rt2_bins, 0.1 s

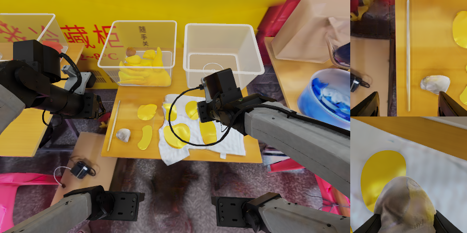R 327 -98 72, 51 14 -85, 27 -96 1, 44. L 268 272 145, 31 -1 -95, 1 -100 2, 52. Camera 58 -4 547, 44 4 -90, 4 -100 -2

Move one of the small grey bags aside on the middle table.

0 130 116 126 127 127 124 190 128 128 122 128 129 128 136
